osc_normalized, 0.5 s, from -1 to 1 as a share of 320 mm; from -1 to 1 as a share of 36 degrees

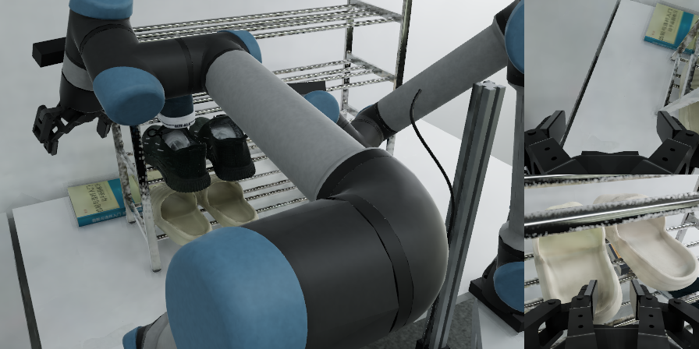R 456 -5 271, 81 -30 -51, -33 -94 4, 32. L 311 493 401, 46 18 -87, 36 -93 0, 85. Camera -544 555 787, 79 -37 -49, -42 -91 0

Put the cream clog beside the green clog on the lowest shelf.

[0.038, -0.013, -0.023, 0.000, 0.000, 0.000, 0.26, 0.000, 0.000, 0.000, 0.000, 0.000, 0.000, -1.00]
